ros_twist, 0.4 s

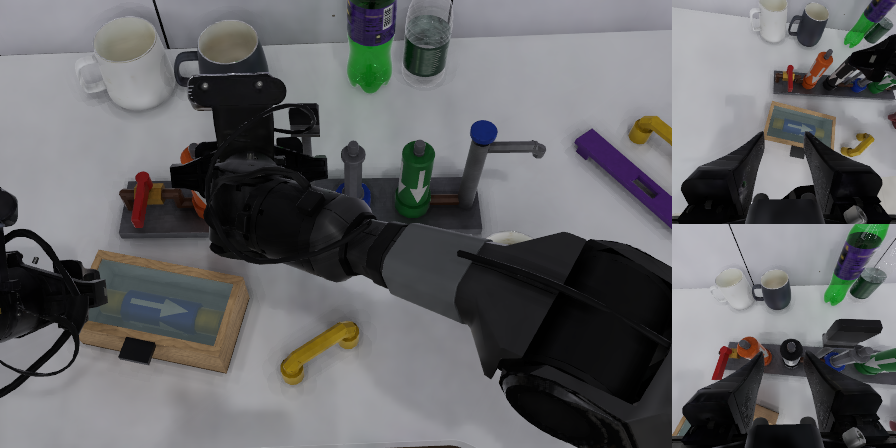R 390 94 149, 71 14 -69, 13 -99 -7, 49. L 237 253 160, 56 -10 -82, 3 -99 14, 49. Camera -23 -13 719, 50 3 -86, 2 -100 -2

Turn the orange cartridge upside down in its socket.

right_twist: {linear: {x: 0.002, y: 0.061, z: -0.019}, angular: {x: -0.04, y: -0.04, z: 0.13}}
right_gripper: {position: 0.050}
left_twist: {linear: {x: -0.002, y: 0.011, z: 0.009}, angular: {x: 0.04, y: 0.03, z: 0.01}}
left_gripper: {position: 0.050}
